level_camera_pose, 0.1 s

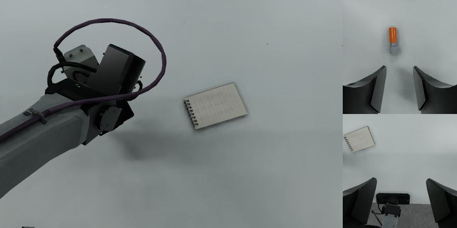R 276 392 281, 0 88 47, 100 0 0, 87. L -154 646 286, -30 81 51, 85 -1 52, 47. Camera 702, -2 91 41, 100 2 0
R569598320500588547600500500087 L462661321470581551585499552047

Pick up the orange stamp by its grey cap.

L460662321466580550584501554046
